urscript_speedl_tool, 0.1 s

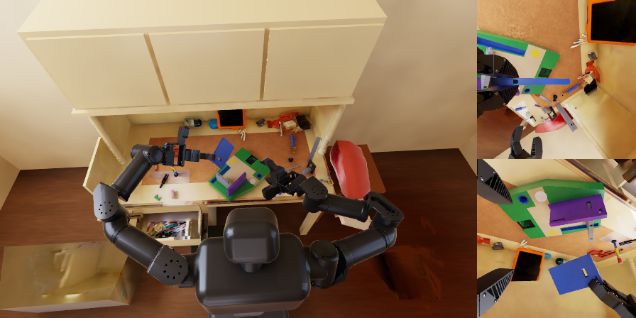R 104 1067 651, -53 54 66, -30 -84 45, 94. L -138 1025 697, 74 59 32, 66 -57 -49, 12. Camera 1249, -1 83 55, 100 1 0

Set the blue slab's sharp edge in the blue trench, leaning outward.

speedl(in_tool([0.025, 0.011, 0.033, 0.06, -0.13, 0.05]), a=5) # right
rq_move(0) # right
speedl(in_tool([0.007, -0.094, -0.067, 0.09, 0.08, -0.05]), a=5) # left
rq_move(255) # left
